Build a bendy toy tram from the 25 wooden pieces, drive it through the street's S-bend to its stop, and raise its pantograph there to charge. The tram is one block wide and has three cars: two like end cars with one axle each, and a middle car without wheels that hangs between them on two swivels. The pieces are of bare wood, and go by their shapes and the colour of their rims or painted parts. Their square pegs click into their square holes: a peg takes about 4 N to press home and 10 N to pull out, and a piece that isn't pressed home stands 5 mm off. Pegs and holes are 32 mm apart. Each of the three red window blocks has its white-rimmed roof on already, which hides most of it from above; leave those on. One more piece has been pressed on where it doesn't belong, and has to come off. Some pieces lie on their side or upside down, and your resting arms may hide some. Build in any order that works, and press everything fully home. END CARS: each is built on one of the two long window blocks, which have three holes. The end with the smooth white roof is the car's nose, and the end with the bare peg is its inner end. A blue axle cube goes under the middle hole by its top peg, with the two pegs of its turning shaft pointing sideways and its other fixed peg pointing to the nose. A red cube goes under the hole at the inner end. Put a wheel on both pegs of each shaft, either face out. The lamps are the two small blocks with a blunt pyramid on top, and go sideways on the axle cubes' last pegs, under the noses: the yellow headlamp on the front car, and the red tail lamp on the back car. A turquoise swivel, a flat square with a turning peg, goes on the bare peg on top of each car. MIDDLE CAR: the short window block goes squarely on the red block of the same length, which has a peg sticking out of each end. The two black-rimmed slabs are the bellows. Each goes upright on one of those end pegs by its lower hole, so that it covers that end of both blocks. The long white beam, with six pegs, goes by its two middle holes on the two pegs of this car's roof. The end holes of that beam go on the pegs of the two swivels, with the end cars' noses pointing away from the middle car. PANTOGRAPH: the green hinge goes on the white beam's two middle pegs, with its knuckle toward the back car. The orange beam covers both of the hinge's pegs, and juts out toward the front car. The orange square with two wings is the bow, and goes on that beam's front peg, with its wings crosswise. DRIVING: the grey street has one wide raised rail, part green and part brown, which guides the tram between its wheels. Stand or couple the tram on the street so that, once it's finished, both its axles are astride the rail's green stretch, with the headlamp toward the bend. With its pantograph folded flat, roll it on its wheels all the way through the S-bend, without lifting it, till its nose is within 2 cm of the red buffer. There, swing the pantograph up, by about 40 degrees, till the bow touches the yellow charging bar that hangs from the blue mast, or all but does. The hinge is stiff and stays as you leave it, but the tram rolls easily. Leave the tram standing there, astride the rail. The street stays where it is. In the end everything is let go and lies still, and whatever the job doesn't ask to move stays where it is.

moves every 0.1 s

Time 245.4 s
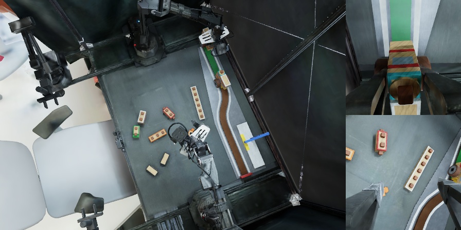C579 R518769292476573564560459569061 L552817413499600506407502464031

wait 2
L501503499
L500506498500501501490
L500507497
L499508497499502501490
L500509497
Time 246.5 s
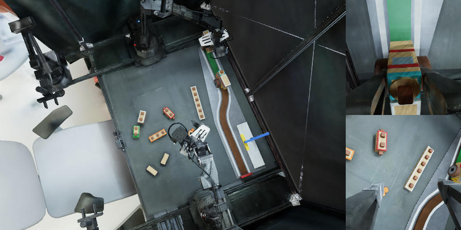C579 R518769292476573564560459569061 L552822412499600506406501466031

L499503499
L500501499
L499503499
L499505499
L499505499
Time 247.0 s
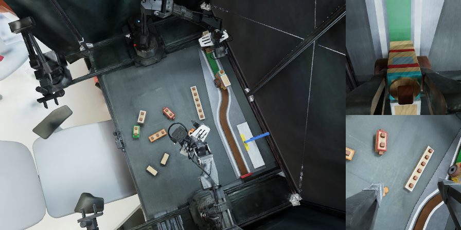C579 R518769292476573564560459569061 L552823412499600506406501466031

L500504499
L500503499
L499502499
L499502499
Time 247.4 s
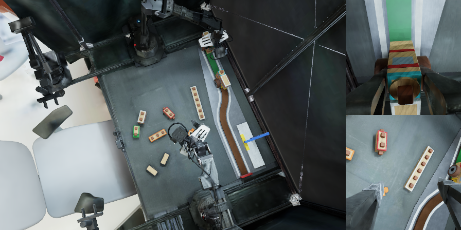C579 R518769292476573564560459569061 L552824412499600506406501466031

L500502499
L500502499
L499502500
L499502500
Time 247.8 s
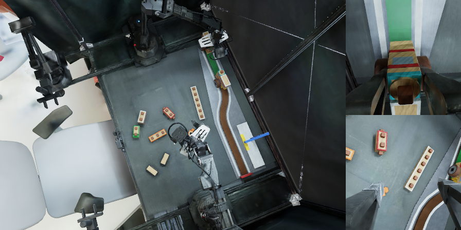C579 R518769292476573564560459569061 L552825412499600506406501466031

L499502500
L499504500
L500505500
L501506500
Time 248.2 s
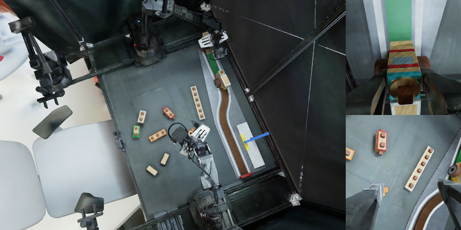C579 R518769292476573564560459569061 L552826412499600506406501466031

L500506500
L500505500
L500504500
hold
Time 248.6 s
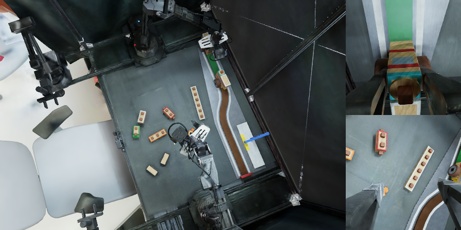C579 R518769292476573564560459569061 L552827412499600506406501467031

hold
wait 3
R506502486497499498500 L500500500500500500517
R511505471495499497500 L500499500500500500517
R513507464494499497500 L501486500500500500515
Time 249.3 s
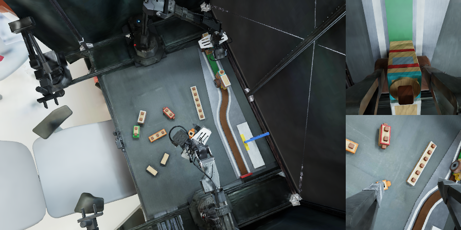C579 R520769287477575562558460570061 L552827412498600506406500466046

R512510465494500497500 L502472500
R508509478496500497500 L504461495
R504507489497500498500 L505455490500501498500
R501505495 L500458470499506498500
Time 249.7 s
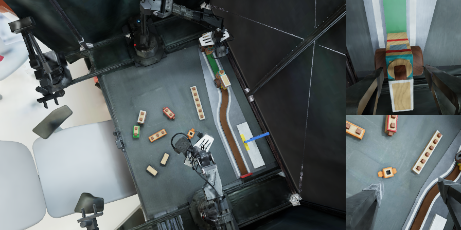C579 R523770280479578559557460572061 L551818410496600506406498467047

R500505497 L496462453499510498500
R500504498 L489468435498513498500
R500504498 L483473428498515498500
R500503498 L475478427498516499500
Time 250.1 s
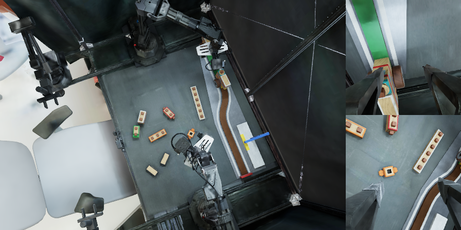C579 R523771280479578559557461572061 L546809389496600506402497482047

R499503499 L471481428498516499500
R499502499 L465484431498515499500
L460485433498515499500
L455486436498515499500
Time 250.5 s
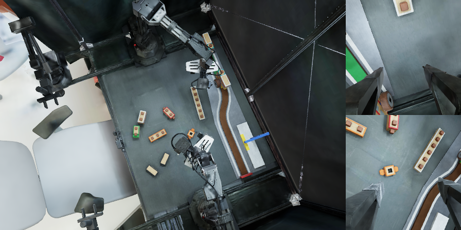C579 R523772280480579558557461572061 L532807365495600506400495501047

L452487438498514499500
L448489441498513499500
L446490443497512499500
L442493446498510499500
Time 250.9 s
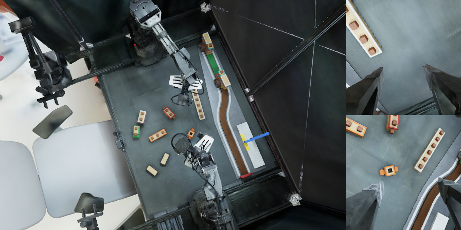C579 R523772280480579558557461572061 L513805346496600506401495516047

L441495448498508500500
L438499451498506500500
L437501453498505499500
L435504456498503499500
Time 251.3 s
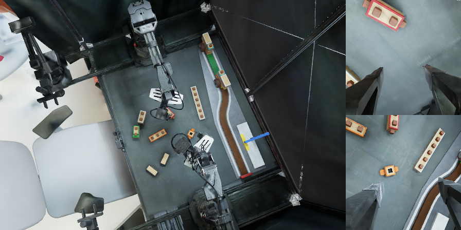C579 R523772280479579558557461572061 L491806330497600505403496522047

L433505459498502499500
L435507465497501499500
L438508470497501499500
L452511477497501499500
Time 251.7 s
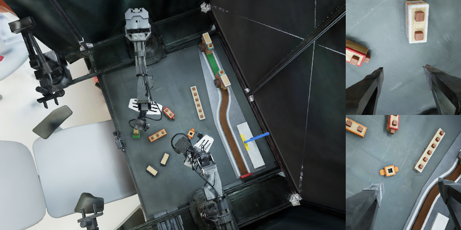C579 R523772280479579558557461572061 L468810319498600504403497524047

L464514482498500498500
L482518486498499497500
L492522489498499497500
L499514492498499498500
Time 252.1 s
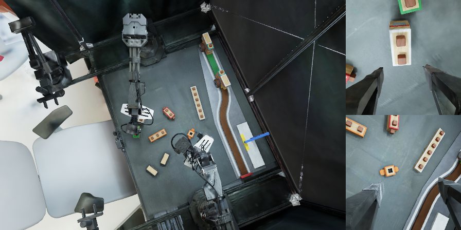C579 R523772280479579558557461572061 L461817315500600503403499523047

L501507497
hold
hold
hold
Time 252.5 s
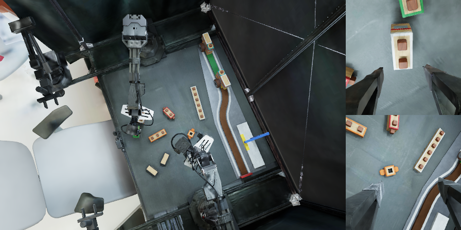C579 R523772280479579558557461572061 L461818315501600503403500522047

hold
hold
hold
L499511500
L498521500
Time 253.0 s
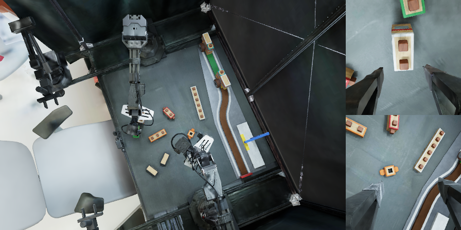C579 R523772280479579558557461572061 L461820315501600502403500522047

L498529500
L498531500
L499532500
L500532500
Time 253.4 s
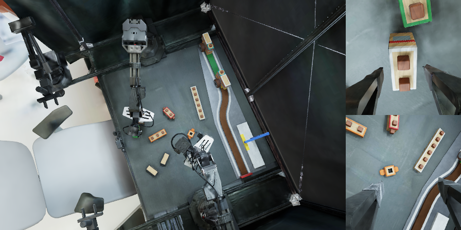C579 R523772280479579558557461572061 L461831315501600502403500522047

L500529500
L500524499
L500514500
L500506500
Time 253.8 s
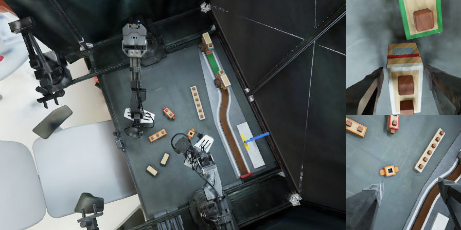C579 R523772280479579558557461572061 L461838315501600502403500522047

hold
hold
L500500501500500500460
L500501500500500500460
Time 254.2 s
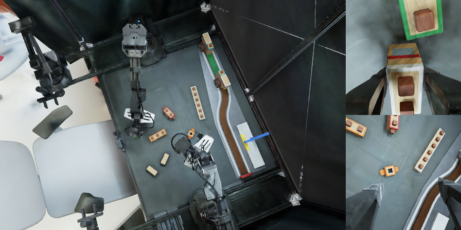C579 R523772280479579558557461572061 L461838315501600502403500522032

L500500500500500500467
L500500499500500500470
L500500499500500500470
L500500499500500500470
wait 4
L500487500
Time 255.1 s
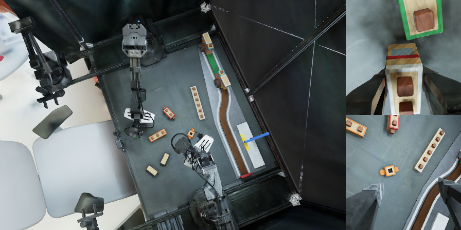C579 R523772280479579558557461572061 L461838315501600503403500522031

L501475500
L512464498499490500490
L523456495496481501490
L536458496496472501490
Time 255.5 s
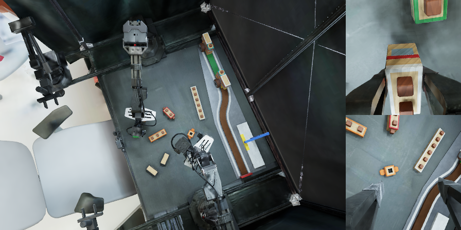C579 R523772280479579558557461572061 L464830316500600506400500509031

L545464498496466501490
L540472499496470501490
L531477499496477501490
L533478501497474501490
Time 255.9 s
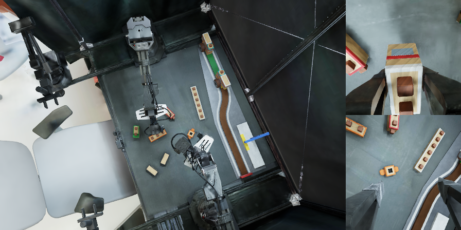C579 R523772280479579558557461572061 L476825317498600505403499474031

L541476503497467501490
L545480506497466501490
L545484507497469500490
L534495505497478498490
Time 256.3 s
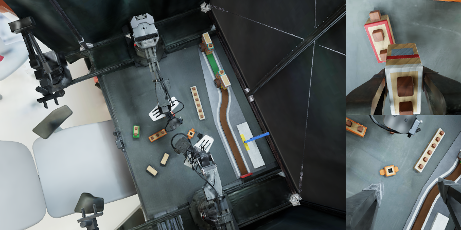C579 R523772280479579558557461572061 L490822320496600504420499440031

L525503503498487497490
L514503501499494497490
L506501501
L504501502
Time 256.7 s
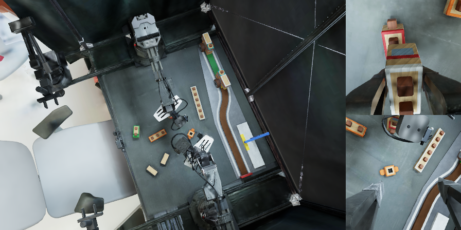C579 R523772280479579558557461572061 L494823320498600503425500434031

L503500502
L503499502
L503499502
L503499502
L502499501
hold
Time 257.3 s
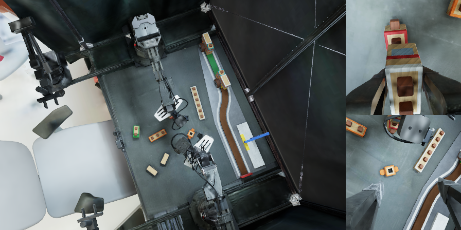C579 R523772280479579558557461572061 L494823320498600503426500433031

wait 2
L503501501499499500490
L505504501499497500490
L504506501
L503508501500498499490
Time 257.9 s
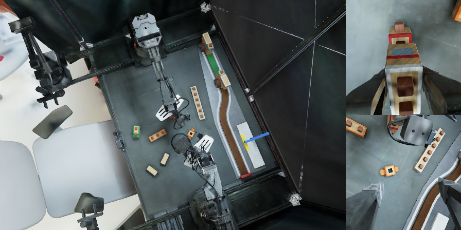C579 R523772280479579558557461572061 L496824321498600502428500431031

L501506500
L499504500
L499505500
L499508500
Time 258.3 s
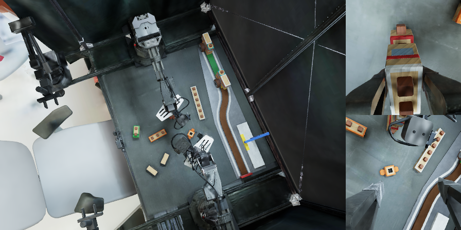C579 R523772280479579558557461572061 L497825320499600501428500430031

L499508500
L498507501
L498507501
L499505500
